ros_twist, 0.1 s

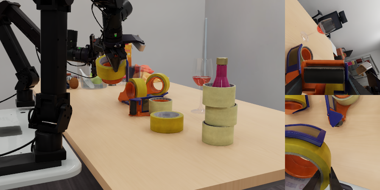R 260 -31 182, 18 38 -91, -1 -92 -39, 11. L 301 101 201, 84 -53 -10, -15 -41 90, 60. Camera -103 -1048 288, 41 89 -18, 91 -42 0

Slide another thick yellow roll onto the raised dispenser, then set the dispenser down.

right_twist: {linear: {x: 0.004, y: -0.001, z: 0.007}, angular: {x: 0.03, y: -0.02, z: 0.00}}
right_gripper: {position: 0.032}
left_twist: {linear: {x: 0.000, y: 0.000, z: 0.000}, angular: {x: 0.00, y: 0.00, z: 0.00}}
left_gripper: {position: 0.019}
